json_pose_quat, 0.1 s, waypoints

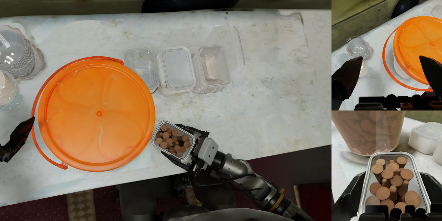R 195 38 39, 47 81 -35, 86 -50 -1, 71. L 232 346 279, 69 -38 -62, -47 -88 2, 82. Camera 153 199 704, 17 -21 -96, -4 -98 21
{"right": {"position": [0.195, 0.038, 0.039], "rotation": [0.287, -0.713, -0.407, -0.492], "gripper": 0.071}, "left": {"position": [0.232, 0.346, 0.279], "rotation": [0.113, 0.873, -0.216, 0.423], "gripper": 0.082}}

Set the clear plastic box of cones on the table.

{"right": {"position": [0.196, 0.038, 0.039], "rotation": [0.288, -0.711, -0.411, -0.492], "gripper": 0.082}}
